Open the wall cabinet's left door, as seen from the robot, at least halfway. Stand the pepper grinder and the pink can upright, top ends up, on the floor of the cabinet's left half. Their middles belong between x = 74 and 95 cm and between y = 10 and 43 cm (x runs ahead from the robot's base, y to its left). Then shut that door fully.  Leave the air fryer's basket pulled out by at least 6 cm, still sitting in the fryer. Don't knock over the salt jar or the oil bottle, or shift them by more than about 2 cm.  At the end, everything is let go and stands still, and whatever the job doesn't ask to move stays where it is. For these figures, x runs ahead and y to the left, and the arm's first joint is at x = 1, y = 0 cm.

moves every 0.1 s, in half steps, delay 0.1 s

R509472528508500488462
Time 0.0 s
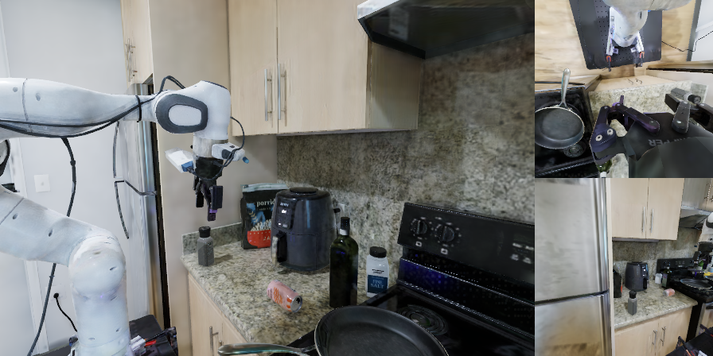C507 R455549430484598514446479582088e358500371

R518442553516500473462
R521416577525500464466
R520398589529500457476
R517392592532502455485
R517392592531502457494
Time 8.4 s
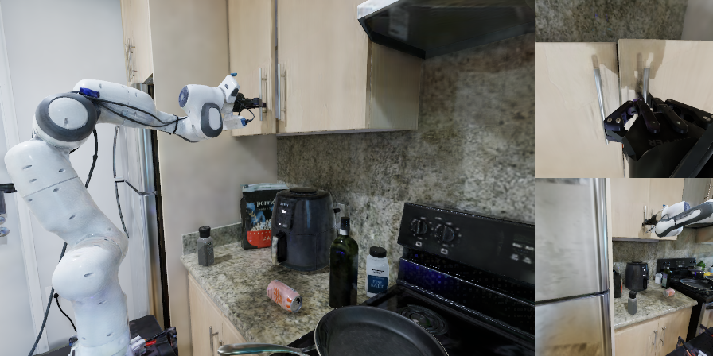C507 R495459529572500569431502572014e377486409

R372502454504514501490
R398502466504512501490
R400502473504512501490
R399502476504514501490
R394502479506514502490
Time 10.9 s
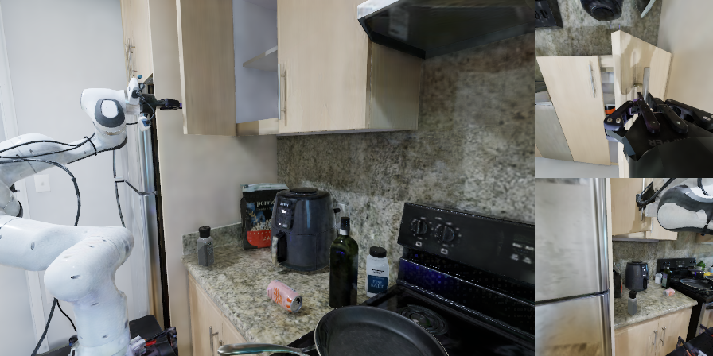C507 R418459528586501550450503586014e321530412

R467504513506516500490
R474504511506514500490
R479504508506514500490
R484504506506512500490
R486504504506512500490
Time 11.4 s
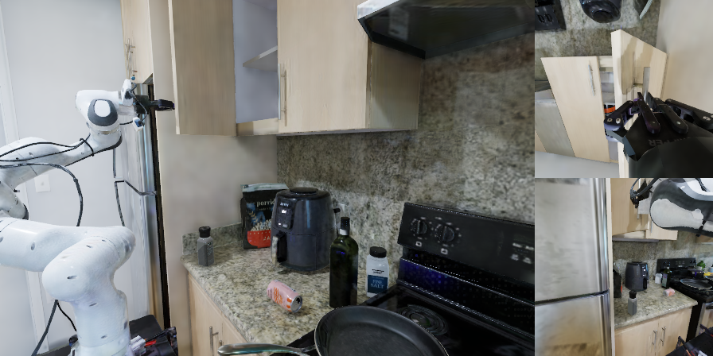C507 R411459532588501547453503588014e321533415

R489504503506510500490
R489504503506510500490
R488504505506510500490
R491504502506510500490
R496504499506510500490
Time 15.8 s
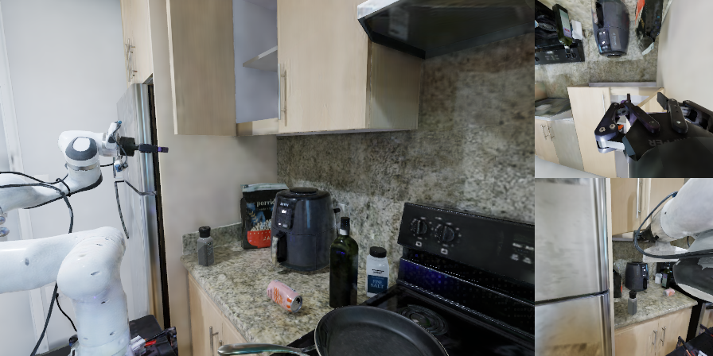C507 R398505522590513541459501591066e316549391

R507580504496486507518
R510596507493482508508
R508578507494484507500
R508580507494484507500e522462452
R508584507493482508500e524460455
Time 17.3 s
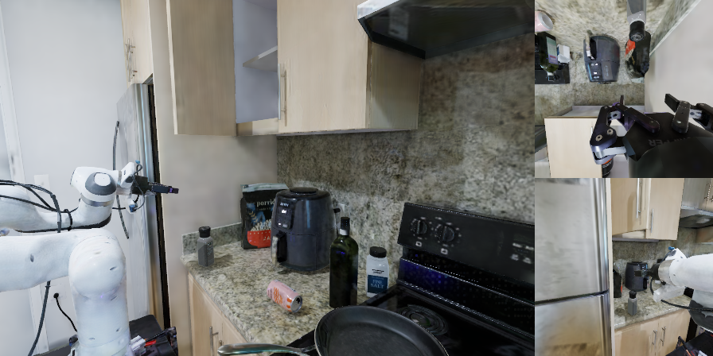C507 R405547522578526557440503580088e322541374

R501582504495486509500
R501586504497486510500
R503598505497486512500
R501580502497488510500
R503580503498490508500
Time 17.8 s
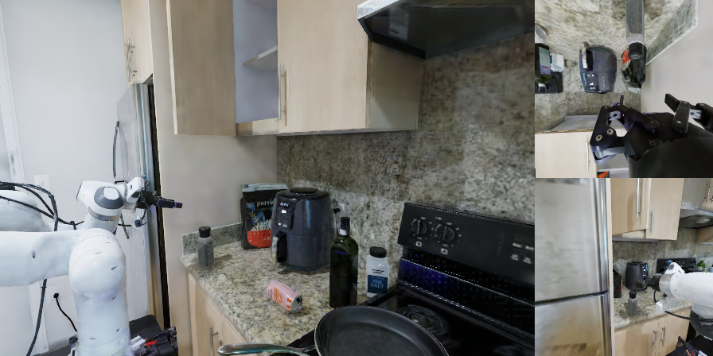C507 R407562522573530561435502576088e323538375

R505584506498492508500
R506596508498492508500
R508574509498494506500
R510576509501494504500
R510578509501496504500
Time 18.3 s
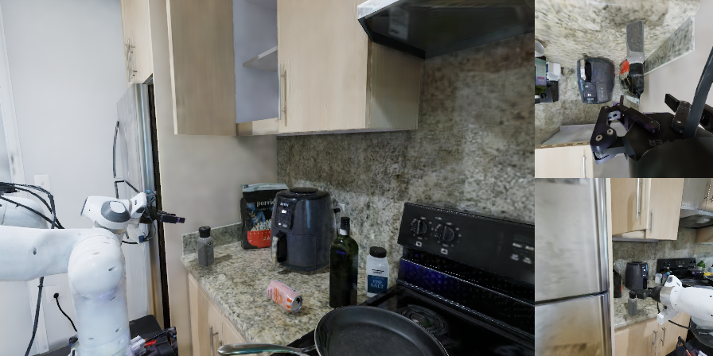C507 R408577521570533564432502574088e322537379

R508588509501496504500
R508572509
R506562508
R506552508
R504546507
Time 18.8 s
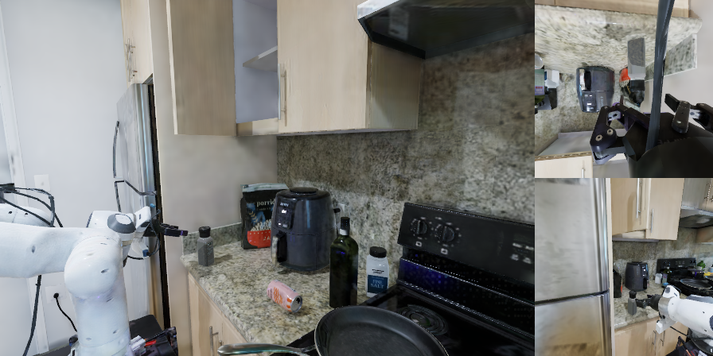C507 R410591522569534564432502573088e319540386

R502540507
R502532509
R501524511
R501520511
R500516513
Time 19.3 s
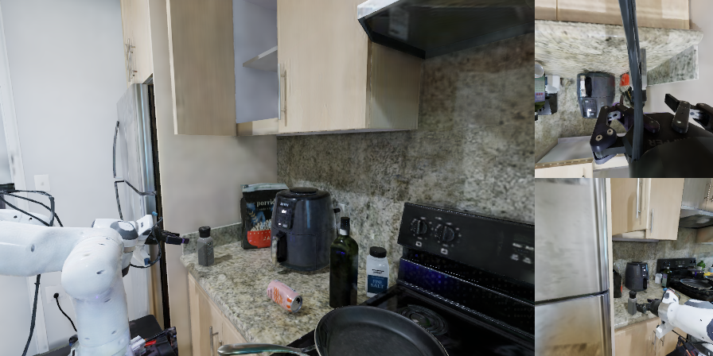C507 R411598521568535564431501573088e318542390

R500516513
R500514515
R498508514
R497502516
R497498516
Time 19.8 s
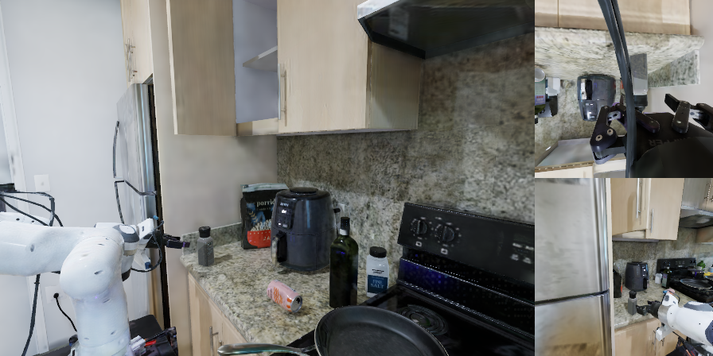C507 R412602521568536564432501573088e317543391

R495496515
R495496515
R496496513
R499496512
R500498508
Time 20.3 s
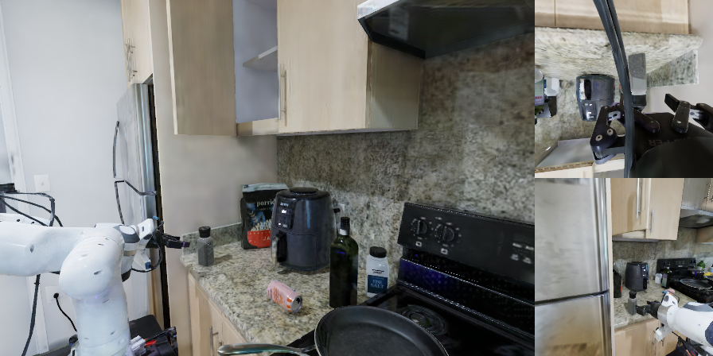C507 R411602522568535564431501572088e317544392

R501498504
hold
hold
hold
hold
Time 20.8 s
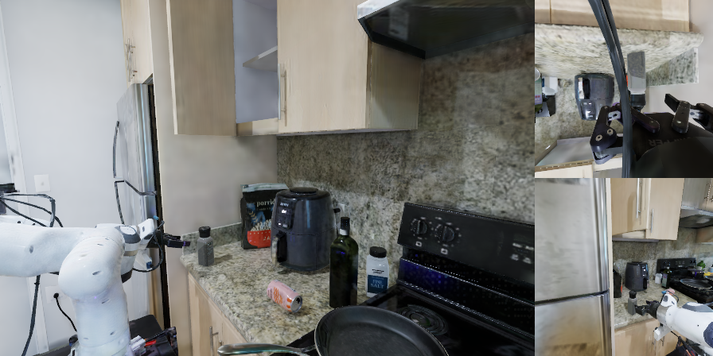C507 R411602523568534565431501572088e316546394

R520512518
R539522539
R549526548
R561530562
R562530566
R550528558
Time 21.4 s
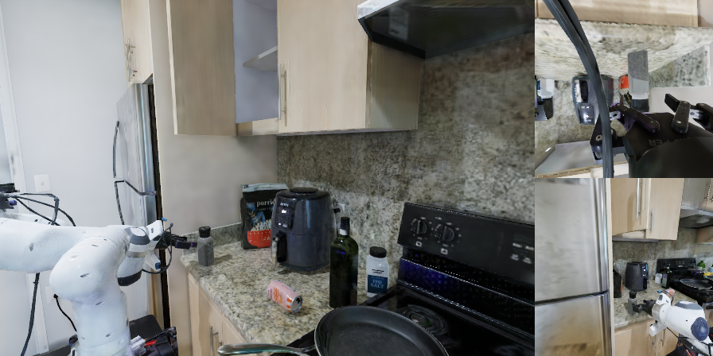C507 R418605529568534565431499572088e315547407

R543526552
R533522545
R526518539
R521514533
R515510525
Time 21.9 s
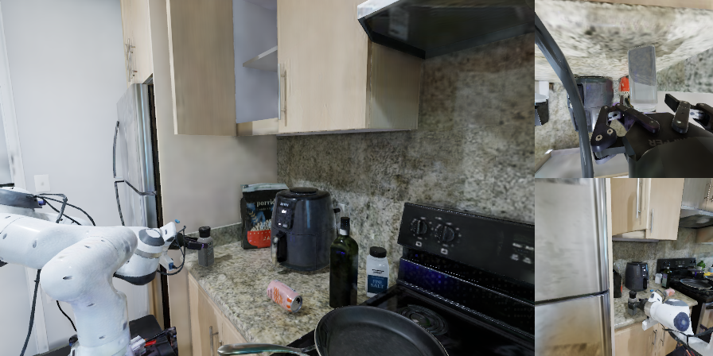C507 R427610537568534565432499573088e317551424

R512508522
R509508519
R509508519
R509508519
R511506520
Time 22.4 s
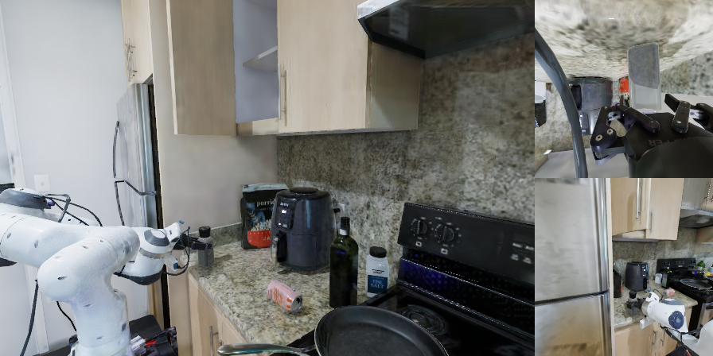C507 R430611540568534565432499573088e319553430

R509506517
R504504514
R502502509
R498500508
R496500505
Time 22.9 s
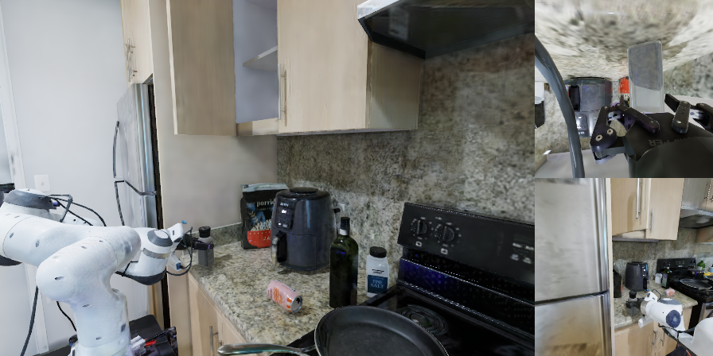C507 R431612542569534565432500573088e320554433

R496500505
R496500505
R499498504
R501496504
R501494502
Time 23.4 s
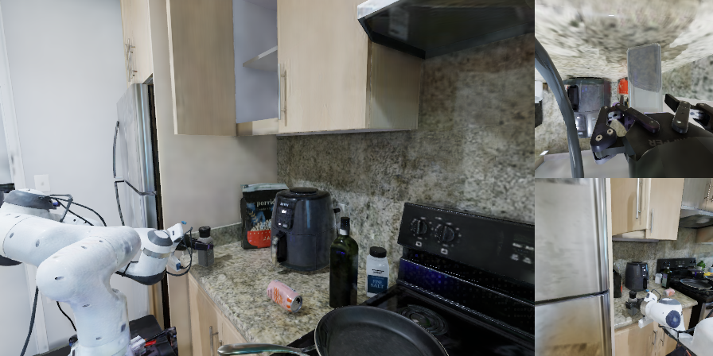C507 R431613542568534565431501572088e320554433

R501494502
R500496500
hold
hold
hold
R500500500500500500460
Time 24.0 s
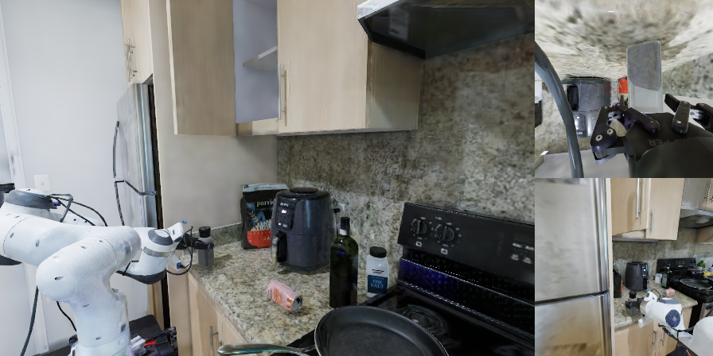C507 R431612543568534565431501572088e320554434

R500500500500500500460
R500500500500500500460
R500500500500500500460
R500500500500500500460
R500500500500500500460
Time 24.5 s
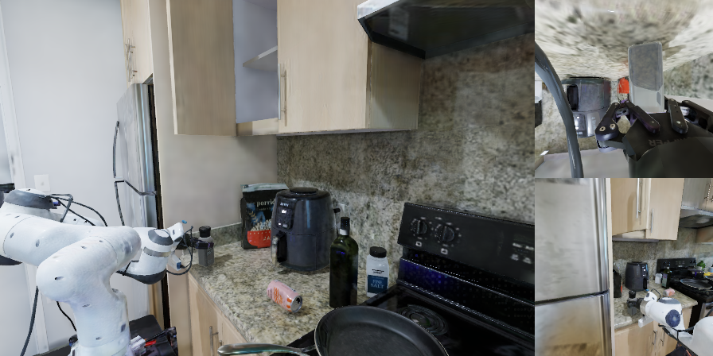C507 R431612543568534565431500572059e320554434

R500500500500500500460
R500500500500500500460
R500500500500500500460
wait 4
R498480499
R499460498
R492416491
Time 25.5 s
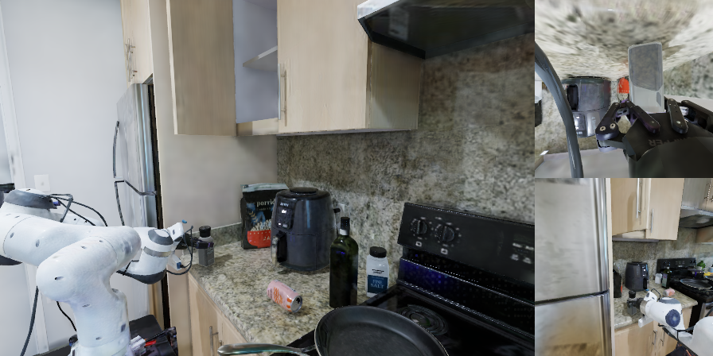C507 R431611543568534565431501572058e320553433

R484380483
R488358469
R498356458492502506490
R520368452489502509490
R539382451486500511490
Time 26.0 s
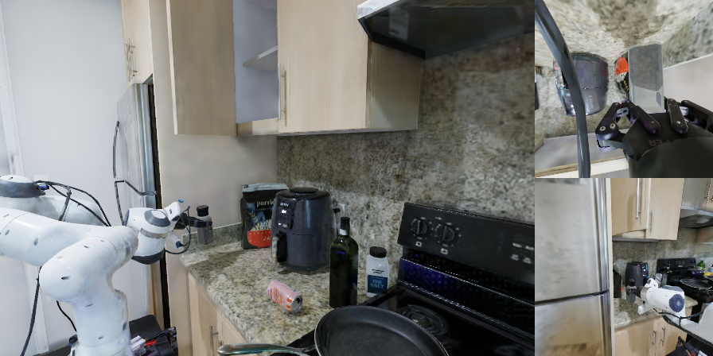C507 R430584544568527568430500571058e321541426

R555392456486500513490
R564396460486498513490
R565400465488498513490
R565402469488496511490
R561404476486494511490
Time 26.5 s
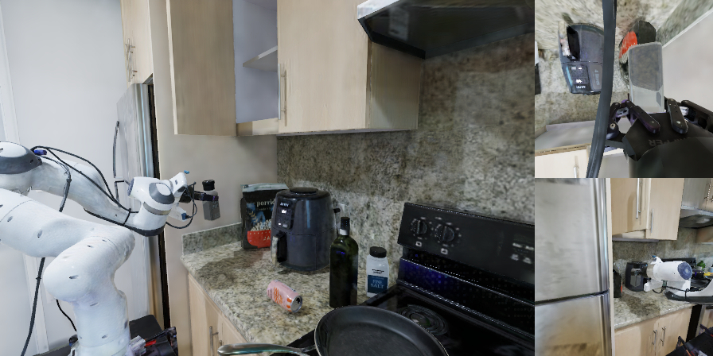C507 R441555537568527568430500571058e330518417

R559402484486494511490
R557398490486494511490
R557396496488492511490
R558396500487492509490
R559396505487492509490
